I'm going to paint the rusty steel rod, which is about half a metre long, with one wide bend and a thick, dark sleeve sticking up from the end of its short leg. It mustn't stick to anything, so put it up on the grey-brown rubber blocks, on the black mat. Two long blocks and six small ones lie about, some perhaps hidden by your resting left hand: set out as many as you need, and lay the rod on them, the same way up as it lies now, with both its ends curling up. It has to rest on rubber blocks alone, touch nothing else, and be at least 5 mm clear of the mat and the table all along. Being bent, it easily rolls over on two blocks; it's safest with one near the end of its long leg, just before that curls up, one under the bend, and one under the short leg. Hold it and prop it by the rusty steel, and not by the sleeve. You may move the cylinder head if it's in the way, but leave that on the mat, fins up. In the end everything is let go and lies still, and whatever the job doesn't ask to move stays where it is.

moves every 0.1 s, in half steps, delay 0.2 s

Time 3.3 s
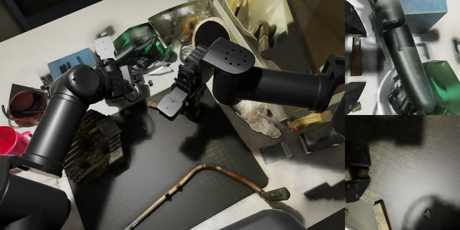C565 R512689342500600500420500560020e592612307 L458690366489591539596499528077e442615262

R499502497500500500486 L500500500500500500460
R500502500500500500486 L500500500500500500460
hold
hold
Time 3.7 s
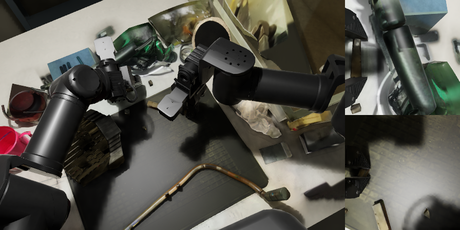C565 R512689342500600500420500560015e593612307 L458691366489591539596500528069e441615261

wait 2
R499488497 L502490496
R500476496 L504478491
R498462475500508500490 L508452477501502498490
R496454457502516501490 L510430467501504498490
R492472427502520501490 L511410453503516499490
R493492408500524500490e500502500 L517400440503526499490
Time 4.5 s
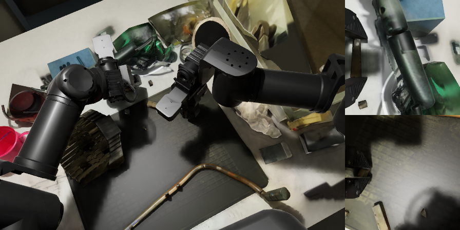C565 R512683337501600500424500565015e593612307 L458682361489592538596500527069e436616258

R493514414497516501490e493502501 L511406424503532499490
R493520440500510500490 L511416413503536499490e423484456
R498524469500508500490 L504446398504538502490e415482444
R497528481 L503468386503540503490
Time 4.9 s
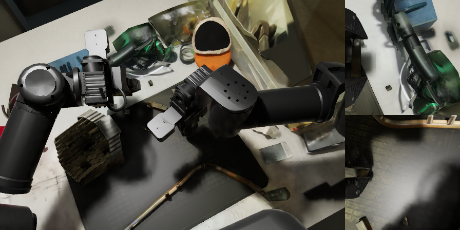C565 R511684323500600500433500574015e593613306 L462665347498592540600499509069e425617252

R501522494 L509488378501540503490
R501514498e498494504 L509496378502540501490
R501506503e499486508 L509498378500540500490e439484424
L507498377500538500490e441476423
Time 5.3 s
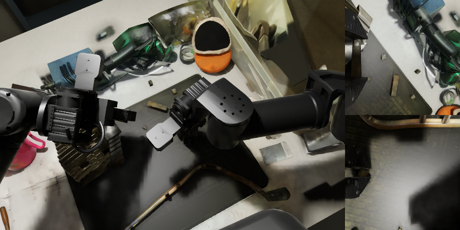C565 R511689320500600500435500576015e592615306 L463660320510591539597500476069e409615237

R501502503502500501519 L502498377503538503490
R501502503502500501519 L505500376502540501490
R502490501500500500523 L505510387502536501490
R503476499499500497514 L504520399502530501490e482508425
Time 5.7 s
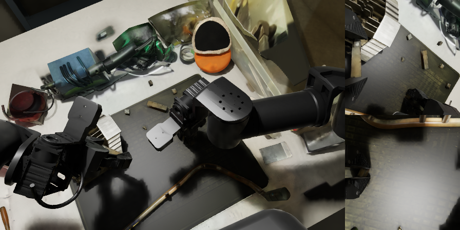C565 R510689320500600500435500576022e592613306 L464660297520592535588499453069e400614223

R491448511502496501524 L506550424501522498490e492520427
R483430519502492501519 L501572446502516501490
R466442544501480503525e483452525 L507586462498510499490
R448460565503468503516e472454525 L507586479e501514446
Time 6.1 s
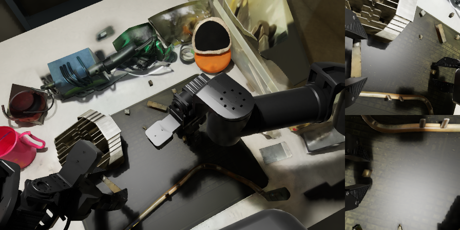C565 R511684320501600499433501574048e591611308 L464668280526591532577500436069e397617209

R438476589504460502520 L510570487e490486463
R427488595502452501514 L503560484
R434492589502458501516 L504542491
R443492578502466501510 L501532492
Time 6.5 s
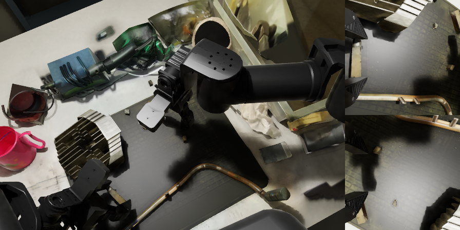C565 R500678333500600499416500553072e584604312 L465683277527591531575500434069e398621199

R461494555502478501508 L500522496e493488497
R475492537502488501500 L500516496e492484499
R487494516500494500500 L498508499
R493496506 L497504501
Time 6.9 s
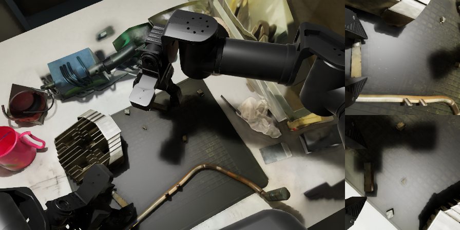C565 R490677346500600500406500533086e572601314 L466689276528591530575499434069e397620198

hold
hold
R499496502
R499496502
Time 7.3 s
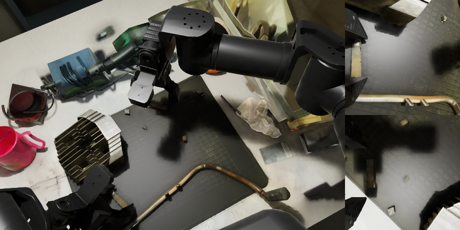C565 R489677347500600500405500532087e570600314 L466689276528591530575499434069e397619198

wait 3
R500514500 L497500501502502501516
R499528502 L497500501502502501516
R502550501 L493484497499500502511
R502564501 L491466490
R503558497 L497442481498504506483e488476517
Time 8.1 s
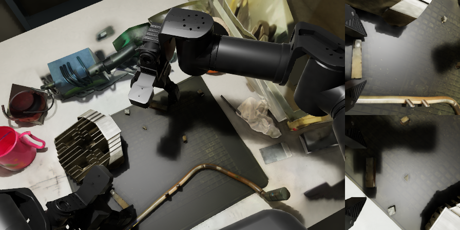C565 R488680348499600500405499532087e569601314 L465689275528591530575499433080e396618198

R503544497501498498500 L509430465491506511483e495482548
R501528498 L542442463485514520461
R502522496 L567462459478518527469
R501512498498500499460 L566476458478518527470e523436660
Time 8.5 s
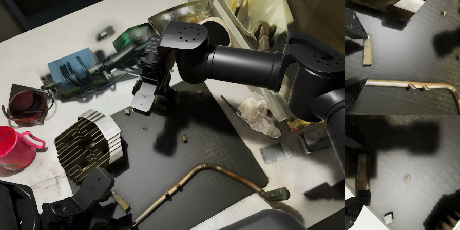C565 R489689348500600501405500531087e567605313 L467679268524594523573498432065e396614205

R503506499498500499460 L543486466479516528483e525426636
R501502498500500500460 L509498484490510519491e514452573
R501502498500500500460 L494504498499502508500
R500502500500500500460 L496502500
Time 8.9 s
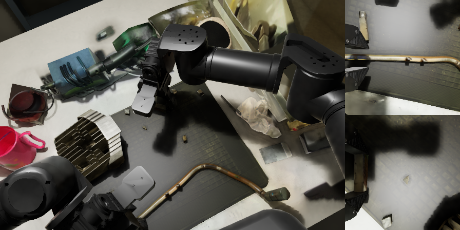C565 R489691348500600500405500531066e567605313 L479674262513599509566499425032e400607228

R500502500500500500460
hold
hold
hold
